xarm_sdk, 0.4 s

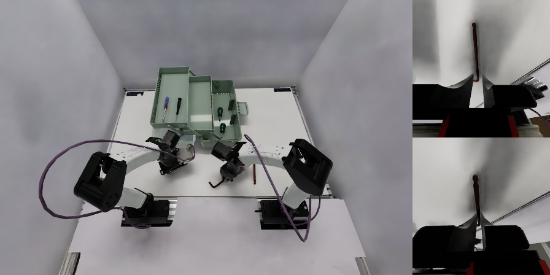R 136 -53 22, 0 0 -100, -81 -59 0, 7. L 181 227 21, 5 -12 -99, -90 -44 1, 22. Camera -119 23 854, 51 2 -86, 0 -100 -2
right.set_servo_cartesian([135.7, -52.8, 22.2, 179.8, 0.0, -53.6])
right.set_gripper_position(77)
left.set_servo_cartesian([181.2, 227.0, 21.3, 179.6, -7.7, -63.7])
left.set_gripper_position(233)

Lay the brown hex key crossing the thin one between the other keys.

right.set_servo_cartesian([183.9, -4.1, 42.4, 180.2, 0.1, -57.6])
right.set_gripper_position(0)
left.set_servo_cartesian([180.9, 231.3, 52.9, 178.7, -11.7, -59.5])
left.set_gripper_position(240)
